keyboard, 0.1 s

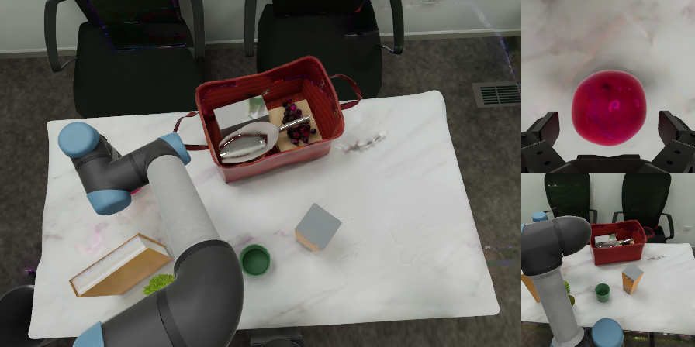R -364 1027 291, 1 100 0, -97 1 -23, 85. Camera 1104, 1 96 28, 100 -1 0

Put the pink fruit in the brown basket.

> f7
